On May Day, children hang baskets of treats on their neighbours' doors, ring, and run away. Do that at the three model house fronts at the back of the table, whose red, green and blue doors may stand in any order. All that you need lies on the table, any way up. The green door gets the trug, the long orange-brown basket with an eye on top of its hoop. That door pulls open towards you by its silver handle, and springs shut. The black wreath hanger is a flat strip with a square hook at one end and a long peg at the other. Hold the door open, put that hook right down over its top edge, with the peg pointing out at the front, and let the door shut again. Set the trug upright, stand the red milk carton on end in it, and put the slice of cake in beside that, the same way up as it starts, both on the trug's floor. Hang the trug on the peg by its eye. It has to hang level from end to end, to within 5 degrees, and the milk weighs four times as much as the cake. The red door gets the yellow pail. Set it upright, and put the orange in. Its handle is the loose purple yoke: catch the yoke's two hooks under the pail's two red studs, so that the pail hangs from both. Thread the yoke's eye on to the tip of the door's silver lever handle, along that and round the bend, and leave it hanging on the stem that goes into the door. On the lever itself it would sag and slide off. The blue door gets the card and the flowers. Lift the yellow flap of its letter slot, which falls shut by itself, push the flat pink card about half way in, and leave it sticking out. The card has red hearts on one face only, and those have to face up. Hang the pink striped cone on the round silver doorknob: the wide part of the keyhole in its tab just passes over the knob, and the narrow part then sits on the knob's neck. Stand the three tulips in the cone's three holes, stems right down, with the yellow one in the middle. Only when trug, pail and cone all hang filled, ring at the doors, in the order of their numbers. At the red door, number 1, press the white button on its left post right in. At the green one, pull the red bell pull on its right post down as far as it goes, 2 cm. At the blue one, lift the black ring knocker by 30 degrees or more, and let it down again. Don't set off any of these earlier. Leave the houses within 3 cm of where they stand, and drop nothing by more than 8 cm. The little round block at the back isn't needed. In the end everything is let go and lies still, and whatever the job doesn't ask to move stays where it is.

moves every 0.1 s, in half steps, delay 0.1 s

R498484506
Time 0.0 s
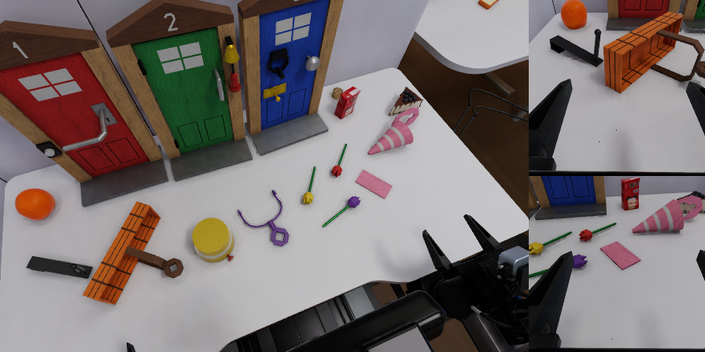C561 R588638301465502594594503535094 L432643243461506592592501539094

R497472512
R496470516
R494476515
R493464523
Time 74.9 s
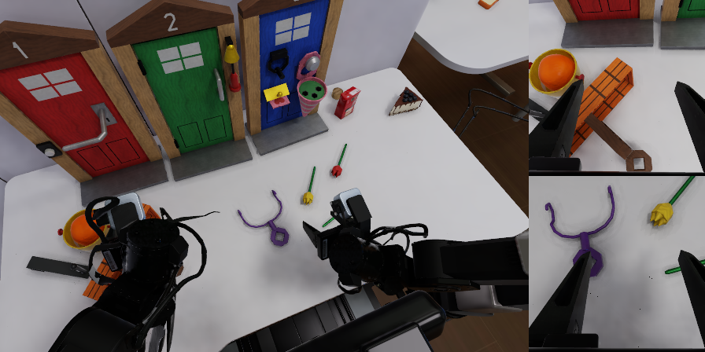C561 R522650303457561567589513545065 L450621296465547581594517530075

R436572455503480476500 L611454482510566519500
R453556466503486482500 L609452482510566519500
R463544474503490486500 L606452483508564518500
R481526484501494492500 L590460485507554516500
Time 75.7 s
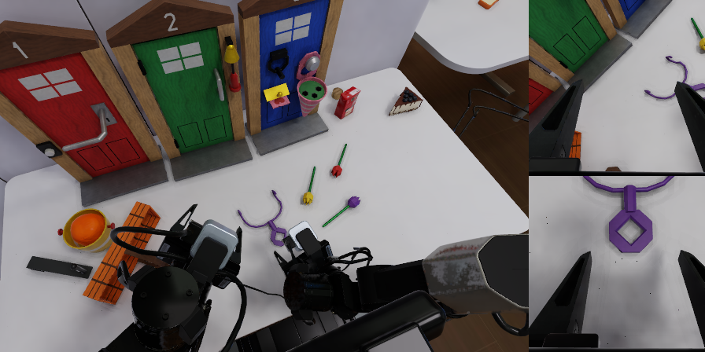C561 R512662295459565564584500554065 L483608291520539590586538465075

R497500497 L509496499
hold
hold
hold
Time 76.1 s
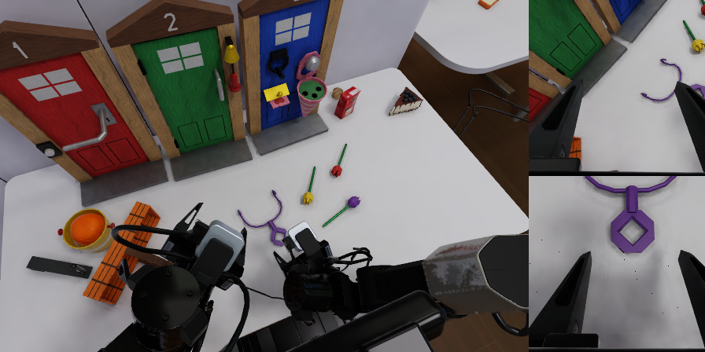C561 R512661295458565563584501554065 L484607291522539589584539462075

hold
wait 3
R494514515499500497500
R489524526
R489528532496502498500
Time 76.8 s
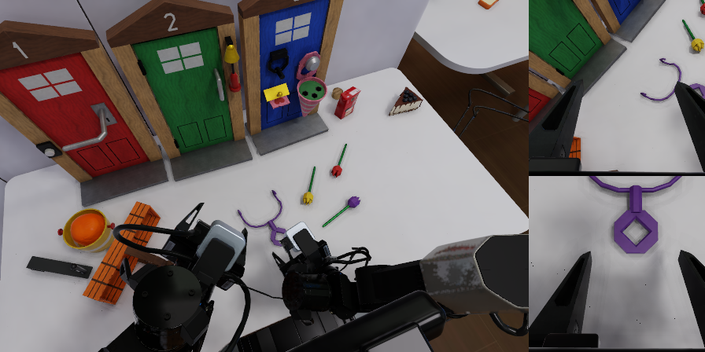C561 R511662296458565563583500556065 L484607291522540589584539462075

R495520522
R499518519
R497518518
R497518518
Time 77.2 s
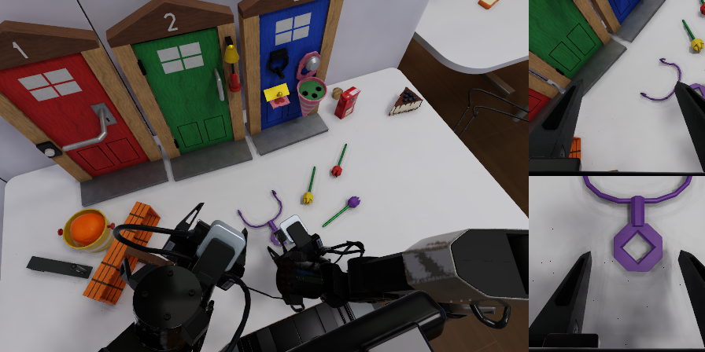C561 R508665299458566562583501556065 L485607291522540589584539462075

R500516515
R499514513
R499514513
R497514514
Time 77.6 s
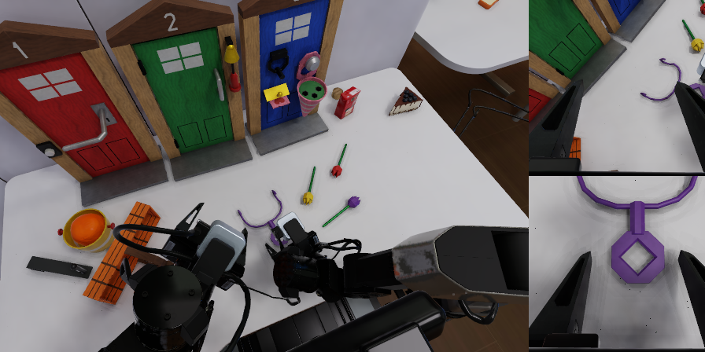C561 R507667302458566562583501555065 L485607291522540589584539462075

R499512513
R501508509499500497460
R502504505498500499460
R502502505500502500460
